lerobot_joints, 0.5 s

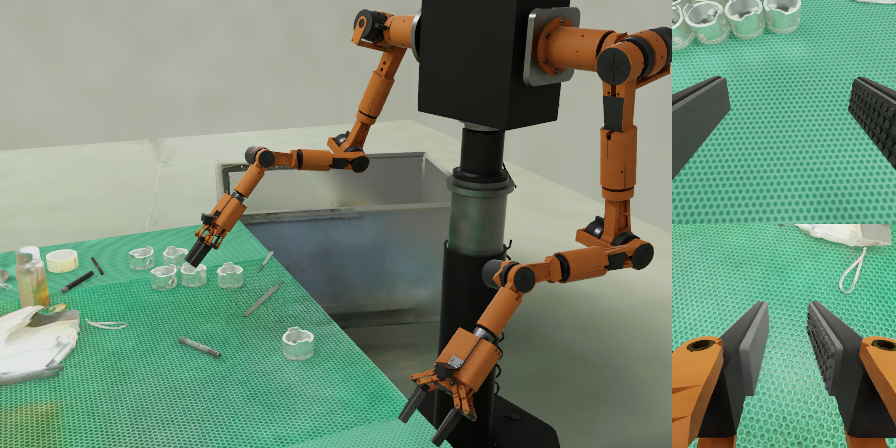R joints 103 -72 -81 -83 23 56 -8, 549 -464 200, 69 -3 -72, -6 -100 -2, 26. L joints -80 -88 105 -100 17 44 -21, 559 391 174, 75 0 -67, -1 -100 -1, 72. Torso joints 139. Base. Camera 1274 1104 913, -57 -75 -34, -80 60 0
{"right_j1.pos": 103.5, "right_j2.pos": -71.6, "right_j3.pos": -81.2, "right_j4.pos": -82.9, "right_j5.pos": 22.7, "right_j6.pos": 56.1, "right_j7.pos": -8.0, "right_grip.pos": 36, "left_j1.pos": -80.4, "left_j2.pos": -88.2, "left_j3.pos": 104.6, "left_j4.pos": -100.4, "left_j5.pos": 16.5, "left_j6.pos": 44.5, "left_j7.pos": -20.6, "left_grip.pos": 99, "t1.pos": 139.3, "forward.pos": 0.0, "left.pos": 0.0, "turn_left.pos": 0.0}

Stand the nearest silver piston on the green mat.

{"right_j1.pos": 96.4, "right_j2.pos": -66.1, "right_j3.pos": -75.4, "right_j4.pos": -84.7, "right_j5.pos": 26.5, "right_j6.pos": 61.2, "right_j7.pos": -6.3, "right_grip.pos": 38, "left_j1.pos": -80.4, "left_j2.pos": -88.2, "left_j3.pos": 104.6, "left_j4.pos": -100.4, "left_j5.pos": 16.5, "left_j6.pos": 44.5, "left_j7.pos": -20.6, "left_grip.pos": 99, "t1.pos": 139.3, "forward.pos": 0.0, "left.pos": 0.0, "turn_left.pos": 0.0}
